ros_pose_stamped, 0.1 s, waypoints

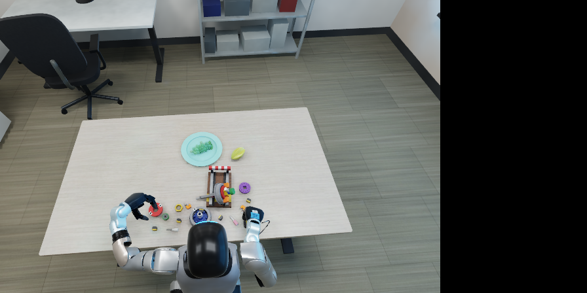R 197 -171 25, -4 59 -81, 99 -9 -11, 21, tips -54 68 112, -50 96 119, -62 49 36. L 240 262 147, -34 -47 -81, 82 -57 -1, 46, tips 4 54 125, 5 109 132, 42 42 54. Camera -154 -32 1215, 56 -3 -83, -7 -100 -1
right_pose: {position: {x: 0.1974, y: -0.1706, z: 0.0249}, orientation: {x: -0.714, y: -0.628, z: -0.188, w: 0.244}}
right_gripper: {position: 0.0215}
right_thumb: {thumb_x: -0.0540, thumb_y: 0.0676, thumb_z: 0.1121}
right_index: {index_x: -0.0501, index_y: 0.0956, index_z: 0.1192}
right_middle: {middle_x: -0.0620, middle_y: 0.0488, middle_z: 0.0359}
left_pose: {position: {x: 0.2400, y: 0.2616, z: 0.1471}, orientation: {x: 0.842, y: 0.443, z: -0.275, w: 0.137}}
left_gripper: {position: 0.0460}
left_thumb: {thumb_x: 0.0041, thumb_y: 0.0535, thumb_z: 0.1247}
left_index: {index_x: 0.0046, index_y: 0.1090, index_z: 0.1317}
left_middle: {middle_x: 0.0418, middle_y: 0.0418, middle_z: 0.0541}

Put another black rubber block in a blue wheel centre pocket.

right_pose: {position: {x: 0.1998, y: -0.1739, z: 0.0469}, orientation: {x: -0.713, y: -0.633, z: -0.191, w: 0.233}}
right_gripper: {position: 0.0043}
right_thumb: {thumb_x: -0.0540, thumb_y: 0.0675, thumb_z: 0.1121}
right_index: {index_x: -0.0502, index_y: 0.0957, index_z: 0.1193}
left_pose: {position: {x: 0.2404, y: 0.2608, z: 0.1463}, orientation: {x: 0.840, y: 0.444, z: -0.280, w: 0.137}}
left_gripper: {position: 0.0515}
left_thumb: {thumb_x: 0.0038, thumb_y: 0.0548, thumb_z: 0.1246}
left_index: {index_x: 0.0042, index_y: 0.1076, index_z: 0.1315}
